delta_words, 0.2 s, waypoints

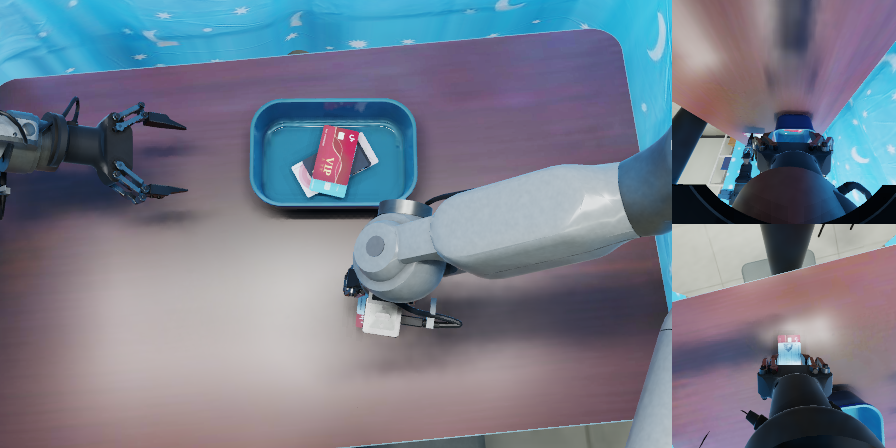R 60 1175 153, -1 100 0, -99 -1 13, 53. L -210 1099 327, 79 62 5, -7 0 100, 89. Camera 1222, 0 98 21, 100 0 0

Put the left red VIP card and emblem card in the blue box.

R left 6 up 39 away 22 cw 1 close 10 L open 1
